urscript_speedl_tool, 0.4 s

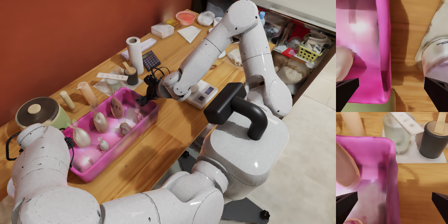R -114 735 636, -61 67 43, 58 0 81, 89. L -422 713 305, -34 91 24, -59 -1 -81, 89. Camera 868, 0 81 59, 100 0 0

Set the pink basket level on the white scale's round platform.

speedl(in_tool([0.000, 0.000, 0.000, 0.00, 0.00, 0.00]), a=5) # right
rq_move(0) # right
speedl(in_tool([0.005, -0.008, 0.005, 0.00, -0.01, -0.01]), a=5) # left
rq_move(1) # left
